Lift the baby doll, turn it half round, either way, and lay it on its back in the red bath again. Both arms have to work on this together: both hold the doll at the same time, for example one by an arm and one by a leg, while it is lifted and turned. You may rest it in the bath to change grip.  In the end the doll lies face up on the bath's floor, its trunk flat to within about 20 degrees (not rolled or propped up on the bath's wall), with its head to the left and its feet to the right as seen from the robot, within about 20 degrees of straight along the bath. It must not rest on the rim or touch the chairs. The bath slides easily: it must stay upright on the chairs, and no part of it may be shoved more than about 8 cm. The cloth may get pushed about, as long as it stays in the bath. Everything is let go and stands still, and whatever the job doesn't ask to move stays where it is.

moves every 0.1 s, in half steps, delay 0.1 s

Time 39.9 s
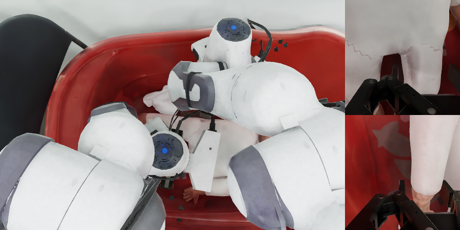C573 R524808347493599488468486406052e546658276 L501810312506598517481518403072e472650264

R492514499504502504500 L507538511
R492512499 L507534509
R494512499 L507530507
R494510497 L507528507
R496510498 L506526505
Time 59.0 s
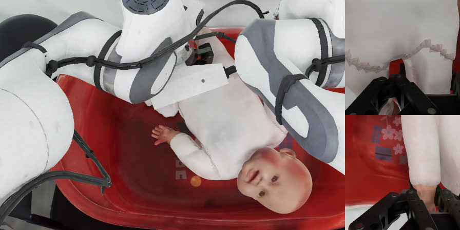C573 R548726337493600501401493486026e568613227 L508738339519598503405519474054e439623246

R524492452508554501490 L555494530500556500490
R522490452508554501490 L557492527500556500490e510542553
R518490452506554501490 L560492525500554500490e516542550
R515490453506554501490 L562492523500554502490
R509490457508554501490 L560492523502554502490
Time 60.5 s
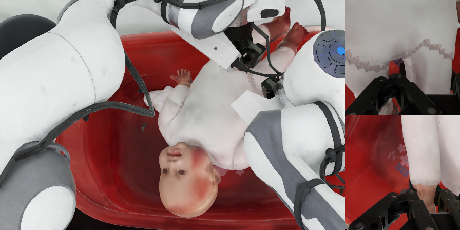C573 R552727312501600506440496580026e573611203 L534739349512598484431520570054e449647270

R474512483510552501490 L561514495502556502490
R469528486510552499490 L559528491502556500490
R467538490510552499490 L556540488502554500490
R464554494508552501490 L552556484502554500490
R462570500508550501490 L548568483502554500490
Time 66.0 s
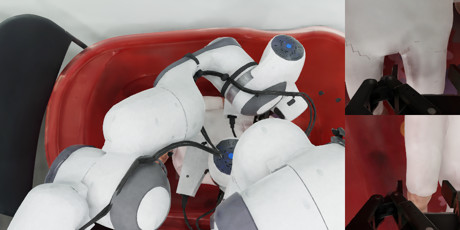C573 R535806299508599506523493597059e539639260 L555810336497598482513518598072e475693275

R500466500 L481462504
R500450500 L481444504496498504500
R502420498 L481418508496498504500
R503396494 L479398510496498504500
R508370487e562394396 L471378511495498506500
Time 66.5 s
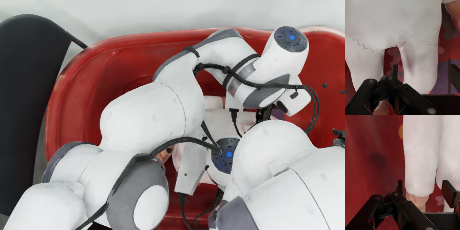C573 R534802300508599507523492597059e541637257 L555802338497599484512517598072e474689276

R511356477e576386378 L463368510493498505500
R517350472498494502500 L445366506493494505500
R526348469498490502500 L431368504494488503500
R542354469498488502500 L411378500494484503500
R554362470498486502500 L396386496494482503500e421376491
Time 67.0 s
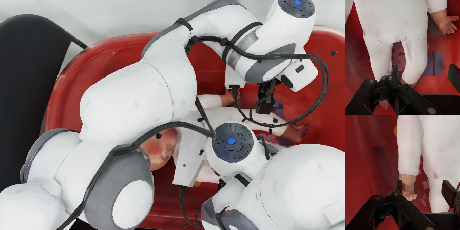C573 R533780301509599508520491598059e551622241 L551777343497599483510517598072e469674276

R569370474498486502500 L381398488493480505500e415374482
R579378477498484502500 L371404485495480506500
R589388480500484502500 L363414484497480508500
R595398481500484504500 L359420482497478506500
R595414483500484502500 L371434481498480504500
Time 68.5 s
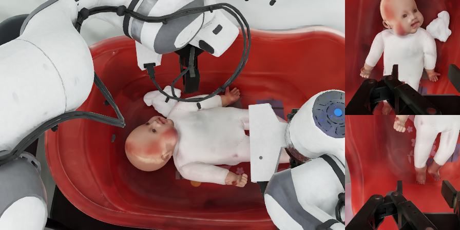C573 R562746301505600507500493600059e581611205 L507746343499598481487519597072e441638265

R532480488 L480486496498498498500
R534482488 L480486496
R534480488502496498500 L476484497498496496500
R532482488 L478486497
R528484487 L482486498
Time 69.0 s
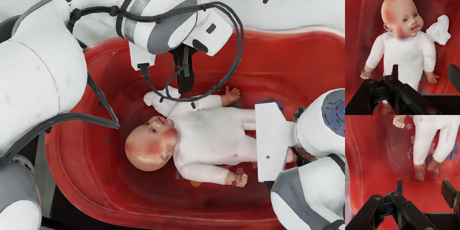C573 R564745302505600507499493600059e582611203 L504745342499598480486519597072e440636263

R524486487 L488488499
R522486486 L494490497
R520488486 L496492498
R516488488 L496492500
R509492489 L494492499
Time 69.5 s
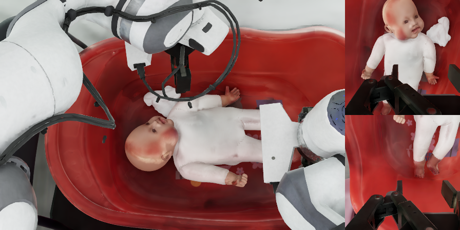C573 R567744301506600508498492600059e583612202 L503744342500598480485520597072e439636263

R503496492 L494494501
L496496500
hold
R500502504
R502502504
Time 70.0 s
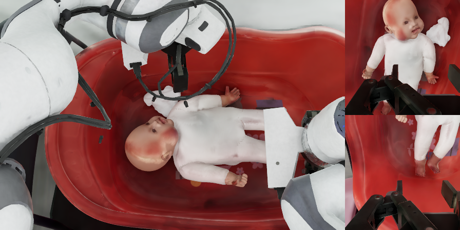C573 R567743299505599509498491600059e585612198 L502743342501598480485520597072e438635262

R502502504
R502502504
R502502504
R502502504
R502502504
R502502504
R502502504
R502502504
R502502504
R502504504
R500504504
R500504502
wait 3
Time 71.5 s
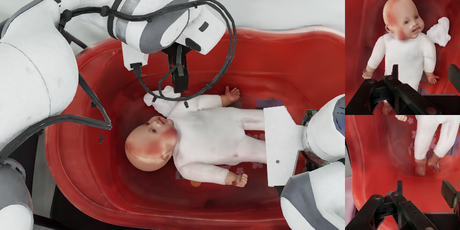C573 R568743300506599508498492600059e584612199 L502743342501598480486520597072e438635262

R496498500
R496498500
R496498500
R496498500
R496498500
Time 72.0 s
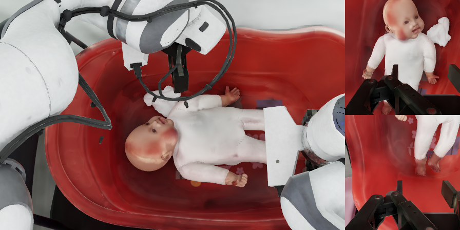C573 R568743300506599508498492600059e584612199 L502743342501598480486520597072e438635262

R496498500
R496498500
hold
hold
hold
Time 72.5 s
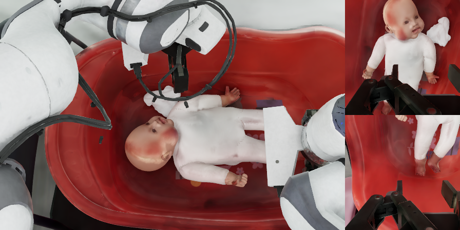C573 R568743300506599508498492600059e584612199 L502743342501598480486520597072e438635262

hold
hold
hold
hold
hold
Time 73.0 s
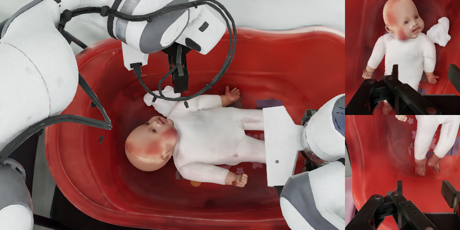C573 R568743300506599508498492600059e584612199 L502743342501598480486520597072e438635262

done
